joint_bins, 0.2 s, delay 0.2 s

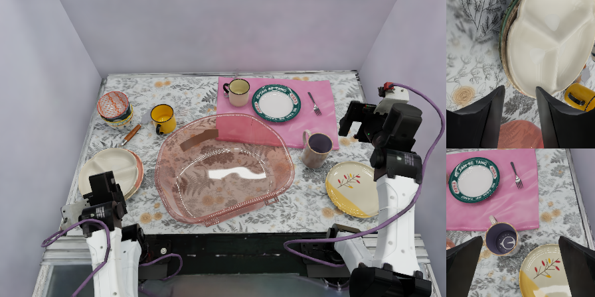R joints -14 54 60 -33 -10 1, 298 -351 285, 91 -6 -41, -10 -99 -8, 91. L joints 15 25 33 -65 -21 -92, 138 373 113, 39 49 -78, 79 26 56, 38. Camera -186 20 958, 51 2 -86, 0 -100 -2

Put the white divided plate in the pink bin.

128 128 128 128 128 128 253 137 131 128 126 130 126 107
